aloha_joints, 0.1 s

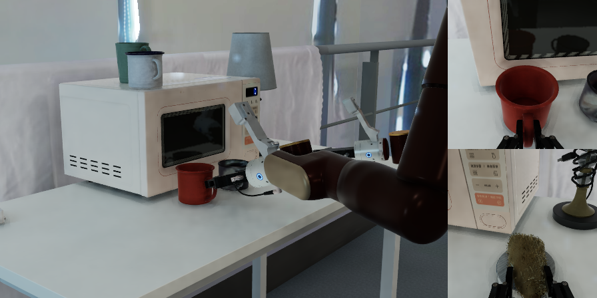R joints 10 41 -31 -75 44 -15 3, 582 -293 37, 95 28 -17, 28 -96 -1, 40. L joints -9 22 32 -94 -30 16 24, 574 135 54, 93 -13 -34, -14 -99 0, 14. Camera -225 1095 407, 61 -76 -21, -78 -62 0
[-0.159, 0.390, 0.555, -1.644, -0.520, 0.284, 0.417, 0.19, 0.175, 0.709, -0.546, -1.303, 0.769, -0.257, 0.060, 0.56]

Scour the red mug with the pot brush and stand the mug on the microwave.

[-0.165, 0.415, 0.558, -1.695, -0.509, 0.325, 0.422, 0.00, 0.145, 0.742, -0.537, -1.398, 0.775, -0.220, 0.014, 0.00]
